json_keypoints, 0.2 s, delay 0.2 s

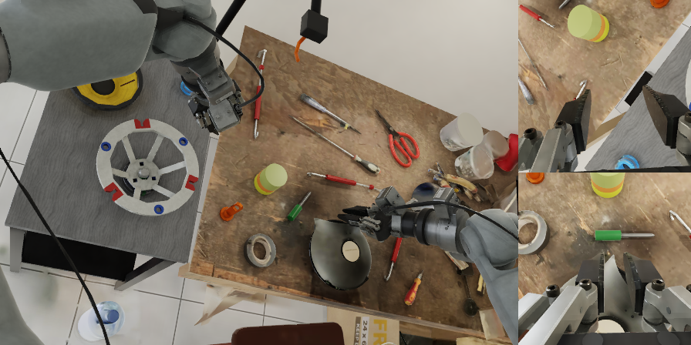R 421 -320 143, 26 39 -88, 82 -57 0, 19. L 523 -22 167, 6 -56 -82, -56 66 -49, 43. Camera 82 235 926, 40 -37 -84, 11 -89 44
{"right": {"points": [389.3, -366.0, 249.1, 404.7, -308.6, 143.1, 436.7, -330.5, 143.0]}, "left": {"points": [516.2, 45.8, 266.1, 505.2, -0.6, 151.5, 541.0, -42.7, 182.7]}}

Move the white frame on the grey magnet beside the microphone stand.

{"right": {"points": [389.2, -366.0, 249.1, 404.6, -308.6, 143.1, 436.6, -330.5, 143.0]}, "left": {"points": [525.4, 84.3, 261.0, 501.3, 31.3, 151.5, 550.0, -0.2, 173.7]}}
